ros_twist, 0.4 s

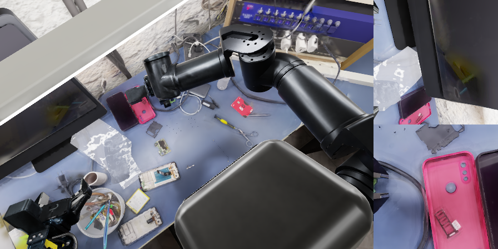R 476 -84 32, -1 0 -100, 97 -25 -1, 20. L 360 318 222, 79 -24 -57, -28 -96 2, 107. Camera 162 33 853, 22 -15 -96, -58 -82 0

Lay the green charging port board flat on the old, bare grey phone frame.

right_twist: {linear: {x: -0.105, y: 0.033, z: 0.060}, angular: {x: -0.02, y: 0.01, z: 0.24}}
right_gripper: {position: 0.000}
left_twist: {linear: {x: 0.000, y: 0.000, z: 0.000}, angular: {x: 0.00, y: 0.00, z: 0.00}}
left_gripper: {position: 0.107}
